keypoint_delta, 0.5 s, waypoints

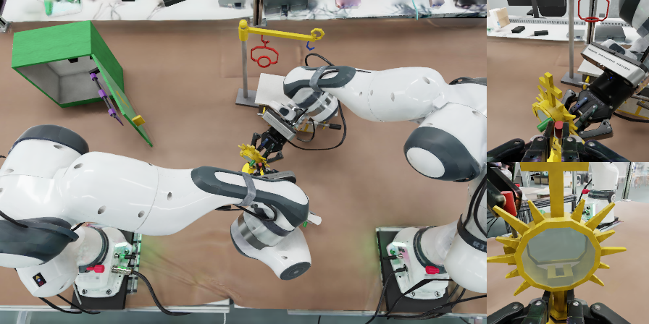R 11 941 315, -65 35 -67, -71 0 70, 17. L 32 838 262, -17 54 82, 98 3 19, 10. Camera 1051, -2 95 32, 100 2 0

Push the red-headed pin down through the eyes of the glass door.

R500500500488500512512500488 L499503500492499500511500503
